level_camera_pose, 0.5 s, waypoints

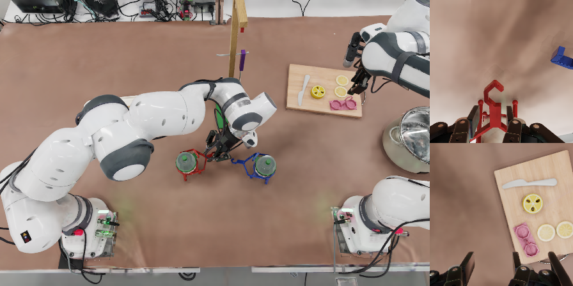R 481 778 510, -1 100 0, 39 0 92, 50. L -38 993 322, -61 73 -30, 46 1 -89, 35. Camera 1045, -1 93 36, 100 1 0
R620694377499600500539500592050 L490748331439573470546501411035

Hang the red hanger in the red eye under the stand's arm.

L491749330439573468546500411035
